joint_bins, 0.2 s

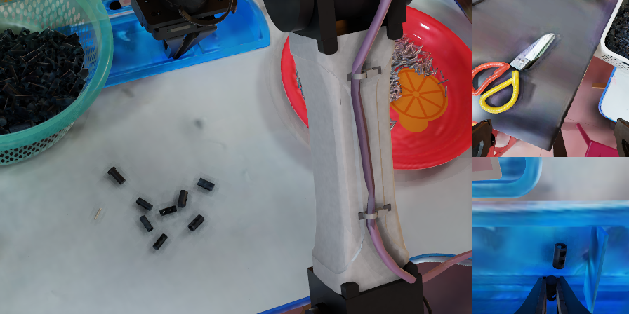R joints -26 130 93 -52 0 -2, 378 -415 -1, 0 1 -100, -41 -91 -1, 7. L joints 13 73 91 -80 6 10, 270 271 312, 47 0 -88, 1 -100 1, 90. Camera -16 97 765, 27 -49 -83, -74 -66 15

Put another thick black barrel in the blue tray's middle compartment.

128 128 128 128 128 128 7 128 128 128 128 128 128 255
